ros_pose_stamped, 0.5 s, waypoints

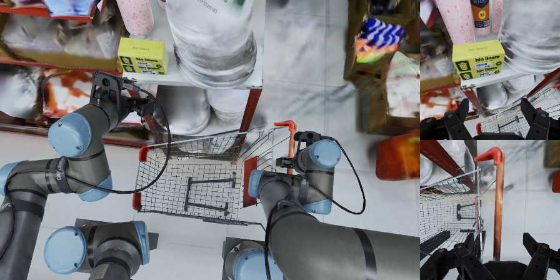R 347 -389 -189, 11 0 -99, 1 -100 0, 88. L 434 135 105, 68 -14 -72, -20 -98 1, 88. Camera 88 -114 893, 28 3 -96, 12 -99 0
right_pose: {position: {x: 0.3468, y: -0.3887, z: -0.1885}, orientation: {x: 0.999, y: 0.003, z: 0.055, w: 0.002}}
right_gripper: {position: 0.0876}
left_pose: {position: {x: 0.4341, y: 0.1349, z: 0.1054}, orientation: {x: 0.923, y: -0.091, z: 0.372, w: 0.040}}
left_gripper: {position: 0.0876}

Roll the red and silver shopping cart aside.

right_pose: {position: {x: 0.3451, y: -0.3909, z: -0.1985}, orientation: {x: 0.999, y: 0.003, z: 0.053, w: 0.002}}
left_pose: {position: {x: 0.4365, y: 0.1312, z: 0.1014}, orientation: {x: 0.925, y: -0.088, z: 0.368, w: 0.036}}
